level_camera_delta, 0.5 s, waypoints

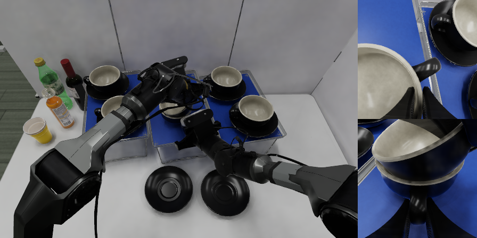R 23 565 414, -46 42 78, 86 0 51, 15. L 34 502 471, 31 79 52, 94 -35 -3, 8. Camera 732, 0 79 61, 100 0 0

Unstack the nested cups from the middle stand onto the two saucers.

R500500500500500500485 L498440502505500497492
